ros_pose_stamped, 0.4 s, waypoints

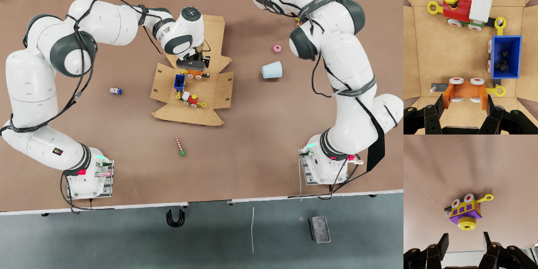R 686 -520 116, -14 -69 -71, 98 -19 -1, 60. L 422 25 72, 1 0 -100, 22 98 0, 67. Camera -255 16 1139, 31 0 -95, -6 -100 -1
right_pose: {position: {x: 0.6859, y: -0.5204, z: 0.1156}, orientation: {x: 0.712, y: 0.590, z: -0.296, w: 0.240}}
right_gripper: {position: 0.0602}
left_pose: {position: {x: 0.4224, y: 0.0251, z: 0.0721}, orientation: {x: 0.109, y: 0.994, z: 0.001, w: 0.003}}
left_gripper: {position: 0.0671}

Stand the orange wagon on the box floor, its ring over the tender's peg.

right_pose: {position: {x: 0.6859, y: -0.5204, z: 0.1156}, orientation: {x: 0.711, y: 0.590, z: -0.297, w: 0.241}}
right_gripper: {position: 0.0607}
left_pose: {position: {x: 0.4225, y: 0.0277, z: 0.0718}, orientation: {x: 0.107, y: 0.994, z: 0.002, w: 0.006}}
left_gripper: {position: 0.0263}
